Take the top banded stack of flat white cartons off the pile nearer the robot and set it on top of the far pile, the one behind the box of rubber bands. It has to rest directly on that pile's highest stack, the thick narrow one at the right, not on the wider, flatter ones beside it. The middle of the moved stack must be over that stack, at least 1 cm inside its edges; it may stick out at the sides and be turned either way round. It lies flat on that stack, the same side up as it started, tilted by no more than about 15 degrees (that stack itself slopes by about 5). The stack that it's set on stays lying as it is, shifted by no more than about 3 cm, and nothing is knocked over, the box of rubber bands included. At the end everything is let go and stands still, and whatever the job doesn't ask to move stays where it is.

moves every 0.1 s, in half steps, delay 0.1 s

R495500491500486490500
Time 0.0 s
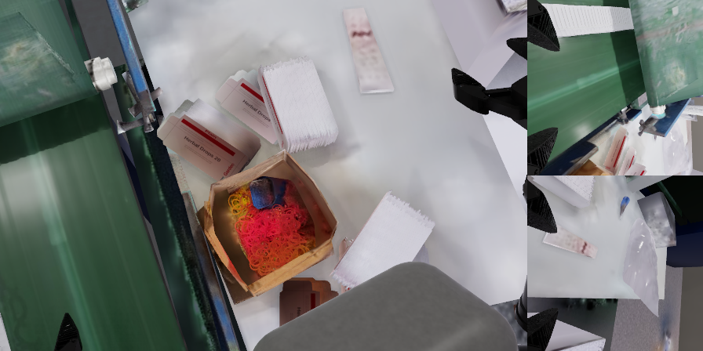C574 R579717362460556573588501547093e594712247 L425720271501558581600501497093e466680147

R489498480499472482500
R487498471498468477500
R485500469498466475500
R482498466500466476500e576474497
R482500464498466475500e571472498
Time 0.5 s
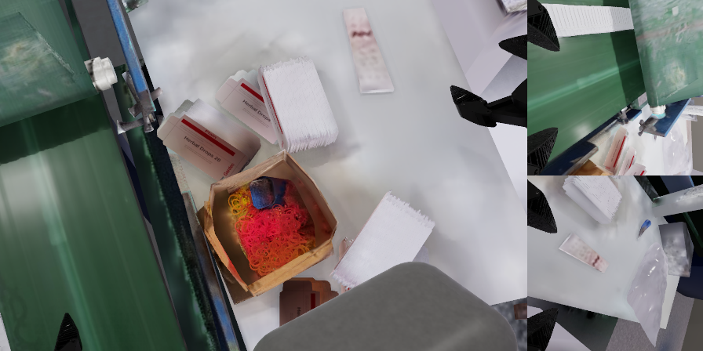C574 R575716355453565560571487569093e607708247 L425720271501558581600501497093e466680147

R483498460498466475500
R481498460498468475500
R477500455500466476500
R475500455500466478500
R476500451498466477500
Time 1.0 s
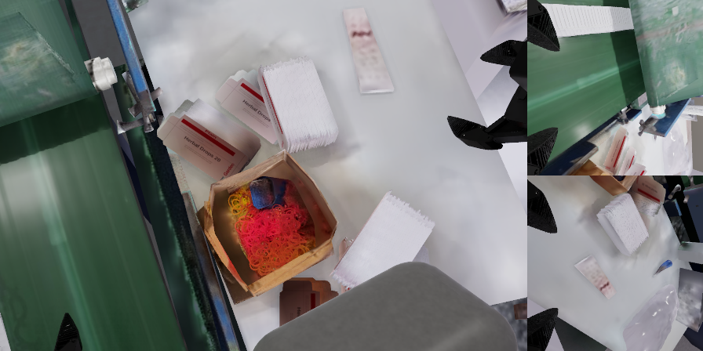C574 R570715345452575545543476587093e622700248 L425720271501558581600501497093e466680147

R476498451498466475500e556456514
R476500451498466475500e556450516
R477502449498466475500
R475502449500466478500
R472500450500466478500
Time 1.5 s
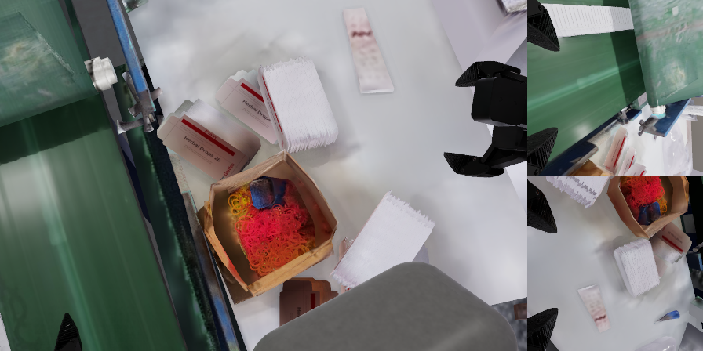C574 R564715332458585530510471595093e633690252 L425720271501558581600501497093e466680147

R474502451498466477500e540440538
R474500451500464476500e539432545
R478502453500466476500
R476504451498464477500
R475502455500464478500
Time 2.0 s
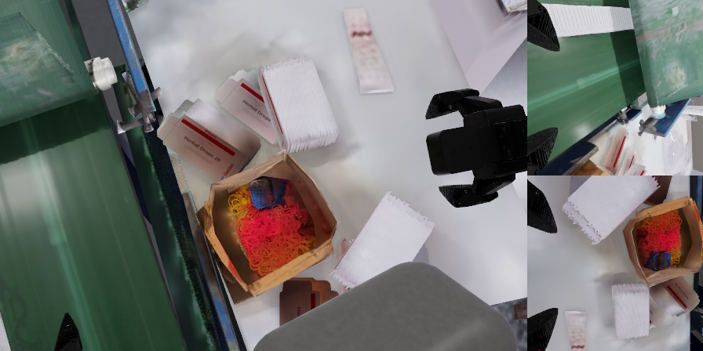C574 R558716319469594517475475594093e639678262 L425720271501558581600501497093e466680147

R477502457500466476500e500454557
R477504457500466476500e493456560
R481502458500466476500
R478504462500464478500
R480504466499468482500
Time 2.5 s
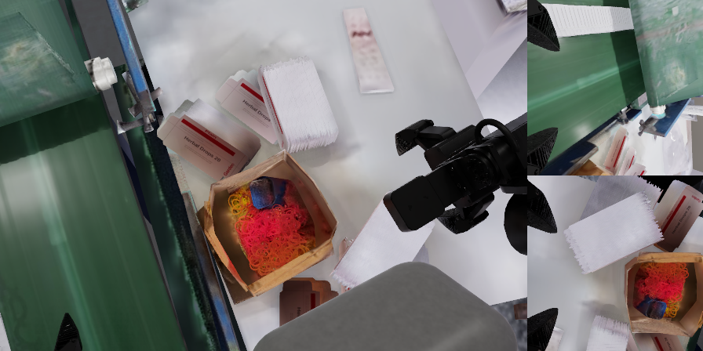C574 R553717308485598510444484581093e637671274 L425720271501558581600501497093e466680147

R487502481500480488500e485478536
R490502486500482488500e489464541
R493500484500480486500
R493500484500482486500
R494500489500486490500
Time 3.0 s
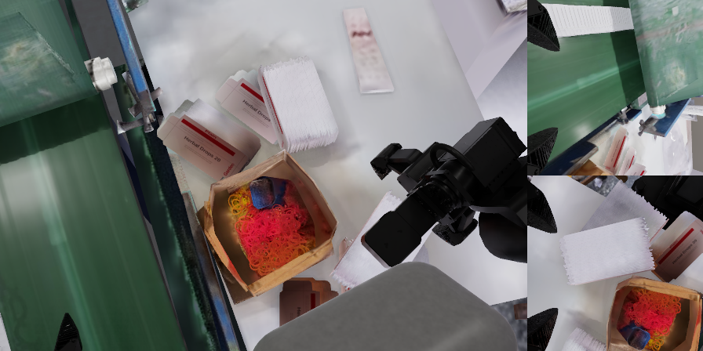C574 R551718304495600507430491571093e632666282 L425720271501558581600501497093e466680147

R495500491499486492500
R495502491500484490500
R496502489500482488500e480466533
R495502491500482488500
R496500497501490492500
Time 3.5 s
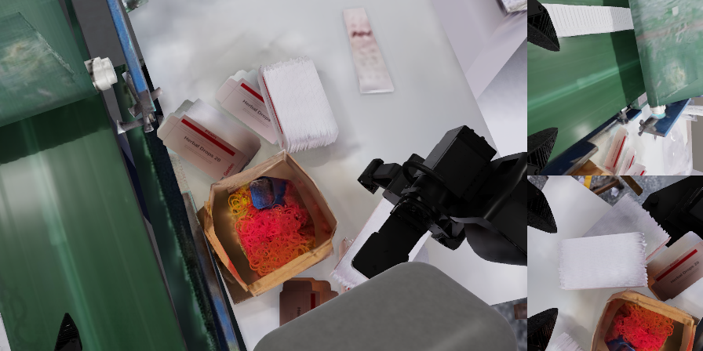C574 R549719301504600507419499559093e628660289 L425720271501558581600501497093e466680147

Re494488509
hold
hold
hold
hold
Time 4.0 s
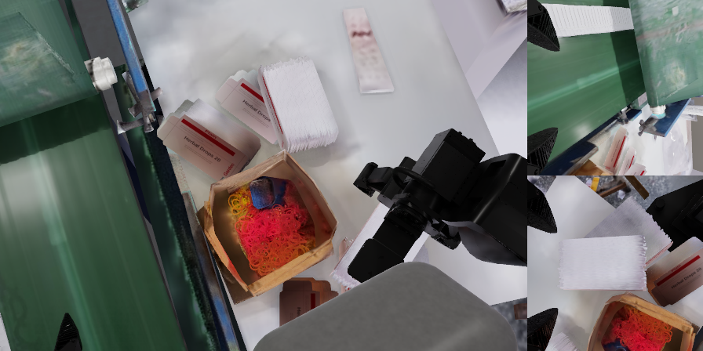C574 R549719301505600507419500558093e627658292 L425720271501558581600501497093e466680147

R502516490500498500500
R503534480
R503542474498496500500
R500544476e497494504
R496546479e490492512
R495544483
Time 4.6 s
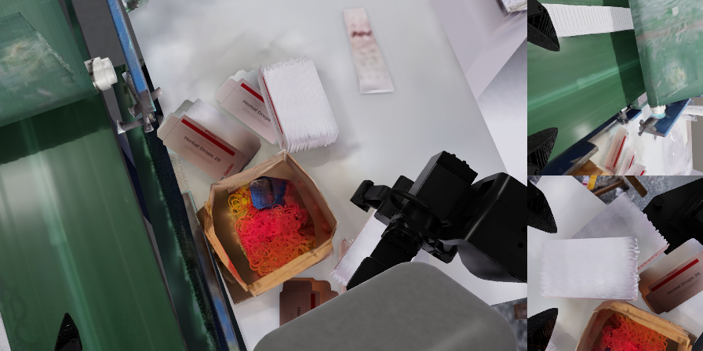C574 R549728296505600507418500557093e626660291 L425720271501558581600501497093e466680147

R496528489
R498526489
R494528491e486494512
R496530489e483492515
R499520496
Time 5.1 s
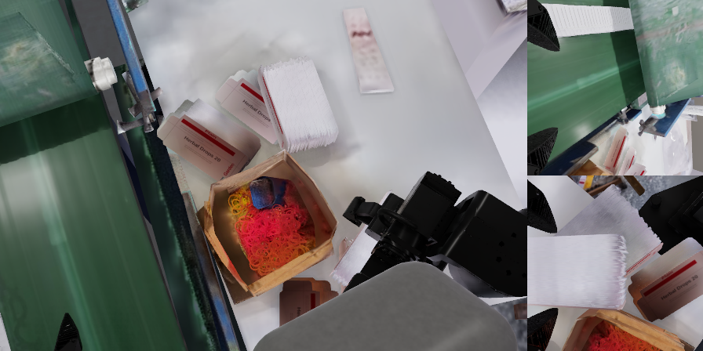C574 R547736294505600507418500557093e623661293 L425720271501558581600501497093e466680147

R500512498
R498510498
R497512495
R497514495e488490512
R499514496e488488512
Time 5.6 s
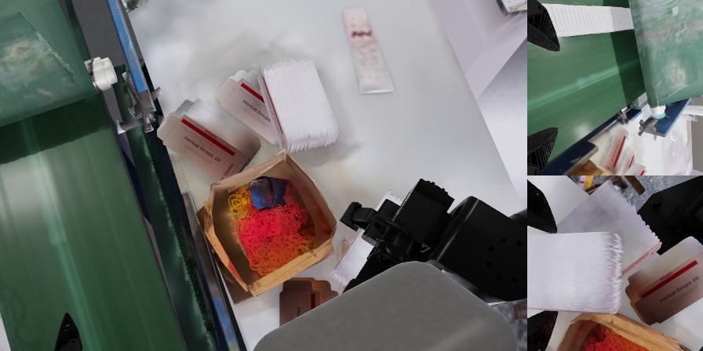C574 R546739292505600506418500557093e621661295 L425720271501558581600501497093e466680147

R500510498
R499510496
R498506500500500500468
R500502500500500500468
R500500500500500500473
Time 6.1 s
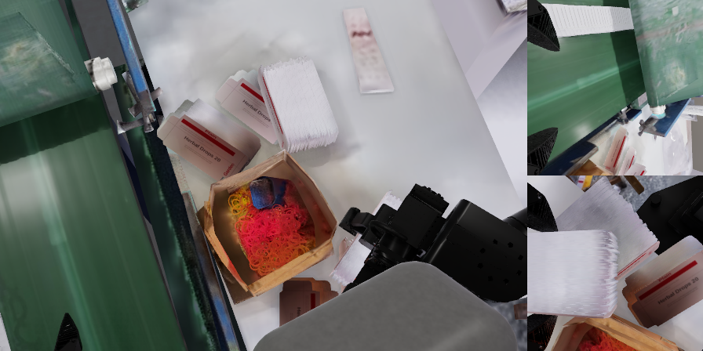C574 R546740292505600507418500557080e620660296 L425720271501558581600501497093e466680147

R500502500500500500482
R500502500500500500482
R500502500500500500483
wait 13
R500484500
R500466500
R494444513
R487432526
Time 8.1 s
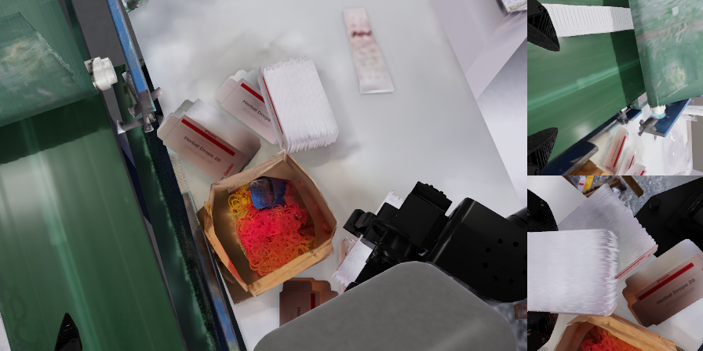C574 R546735292506600505418502557079e620658297 L425720271501558581600501497093e466680147

R488454522e496466511
R492482513e497480508
R500496502
hold
hold
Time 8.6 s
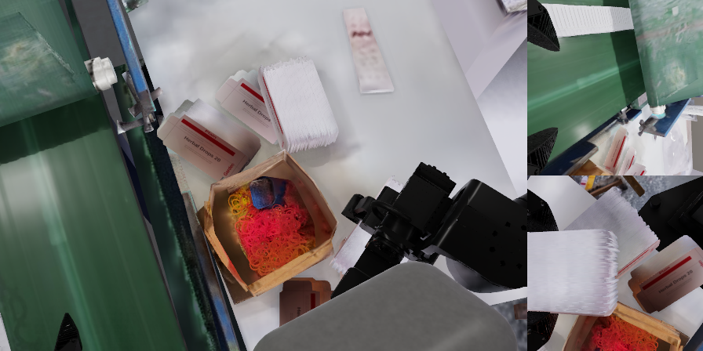C574 R545729295505600507418500557079e620653298 L425720271501558581600501497093e466680147

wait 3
R493500519500486502490
R483500538499470504490
R477498563499472504490
R473496572500476502490
R474496566502482502490
R474496565501480504490
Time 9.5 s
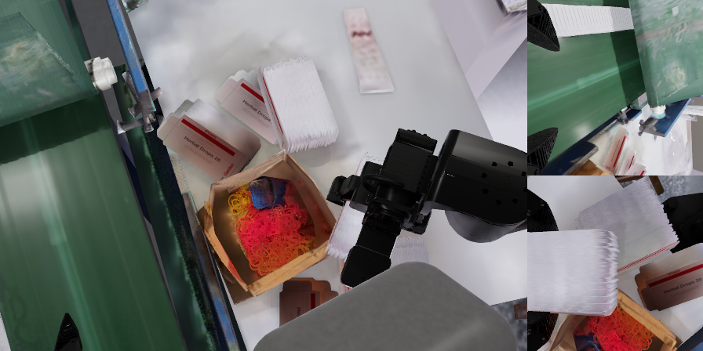C574 R540729305502600506407500536079e622650297 L425720271501558581600501497093e466680147

R472498566499476504490
R476496565502482502490
R472496564500480502490
R470498566499476504490
R474496566501482504490
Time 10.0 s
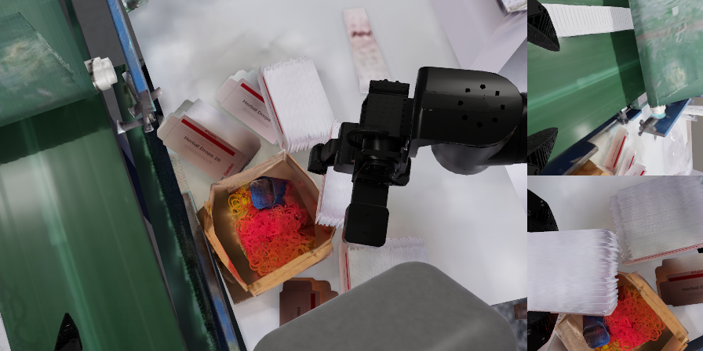C574 R533729321497600505401497512079e617648301 L425720271501558581600501497093e466680147

R475496563500482502490
R468496567497476504490
R472496564499480504490
R474496565500482502490
R470498566500476502490
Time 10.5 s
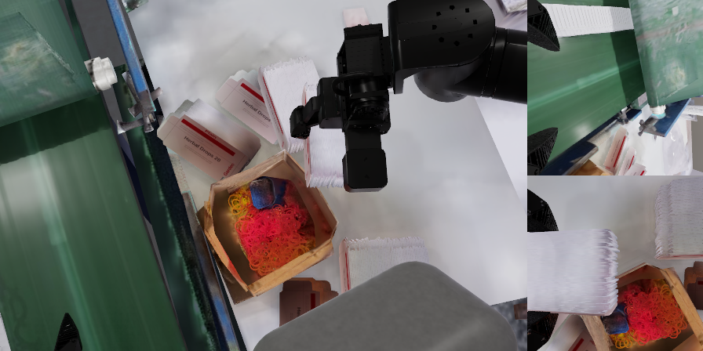C574 R526729335495600503401495491079e606646306 L425720271501558581600501497093e466680147

R472496564499480504490
R477504563499482504490e434510515
R475508561500480502490e425512513
R474510554499484504490
R482504533500490502490
